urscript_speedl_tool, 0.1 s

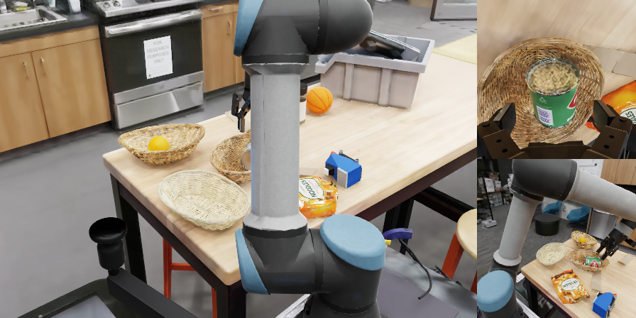R 49 605 1170, -3 85 -52, 94 -16 -31, 77. Camera 701, 0 51 86, 100 0 0

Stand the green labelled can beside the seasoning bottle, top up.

speedl(in_tool([-0.001, -0.003, 0.052, 0.00, 0.00, 0.00]), a=5)
rq_move(24)
